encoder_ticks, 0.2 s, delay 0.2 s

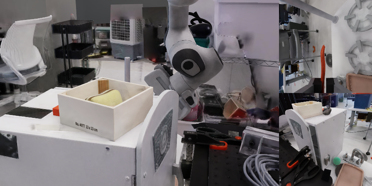R joints -31 68 -20 -99 123 127 -13, 438 -430 -145, 75 2 -66, -66 1 -75, 5. Camera 215 527 242, 26 -91 -33, -96 -28 0
1698,2820,1816,927,3449,3493,1895,5

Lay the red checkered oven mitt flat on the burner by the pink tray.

1702,2919,1834,1025,3531,3586,1910,4
